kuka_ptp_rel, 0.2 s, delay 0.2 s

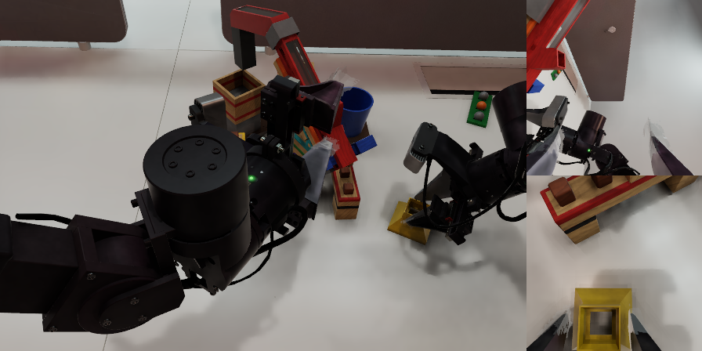R joints 5 91 50 -26 -29 -52, 320 -193 39, 25 51 -82, 89 -46 -2, 48. L joints -65 77 37 42 -31 -86, 250 -28 256, 82 -57 -1, 0 -1 100, 71. Camera -74 40 533, 68 -2 -74, 0 -100 2

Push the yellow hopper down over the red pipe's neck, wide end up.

R: PTP_REL {A1 0.07, A2 -0.04, A3 -0.22, A4 0.28, A5 0.10, A6 0.10}
R: GRIP(0.0)
L: GRIP(72.4)
